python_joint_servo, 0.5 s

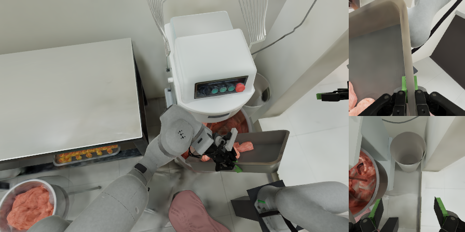R joints -7 -53 -28 -150 -9 128 -23, 351 -691 159, 51 1 -86, -2 -100 -2, 88. L joints -84 30 31 -90 -87 100 96, 173 -257 102, -69 -62 -37, -72 63 28, 11. Camera 126 2 866, 37 -10 -92, -26 -97 0
right.servo_j([-0.115, -0.926, -0.485, -2.618, -0.164, 2.228, -0.408])
right.gripper.move(0.088)
left.servo_j([-1.468, 0.520, 0.548, -1.578, -1.512, 1.743, 1.683])
left.gripper.move(0.011)

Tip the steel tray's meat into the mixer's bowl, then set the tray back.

left.servo_j([-1.274, 0.664, 0.429, -1.271, -1.789, 1.706, 1.227])
left.gripper.move(0.000)
